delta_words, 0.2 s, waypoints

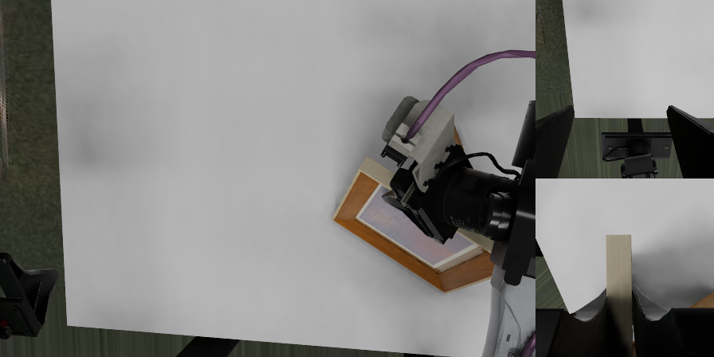R -22 667 -88, -80 58 16, 47 45 76, 17. L -435 551 -180, -1 88 48, 100 1 1, 87. Camera 864, -24 96 -11, 97 25 0

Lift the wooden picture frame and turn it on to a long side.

R right 8 up 43 away 2 cw 6 tipright 1 close 17 L right 0
